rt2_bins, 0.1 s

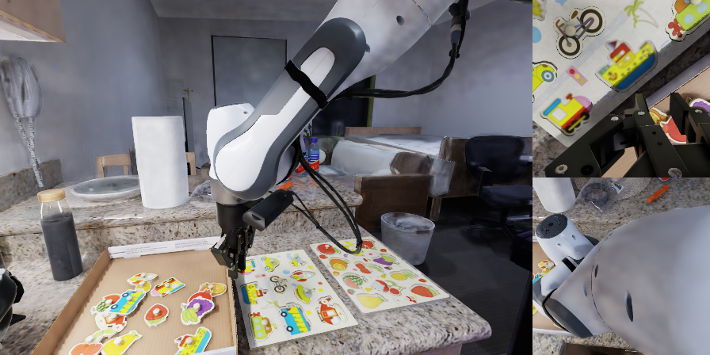R 488 257 81, 6 -1 -100, -59 80 -5, 26. Camera 10 421 413, 87 -43 -25, -44 -90 0

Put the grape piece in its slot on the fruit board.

0 127 142 128 126 127 149 179
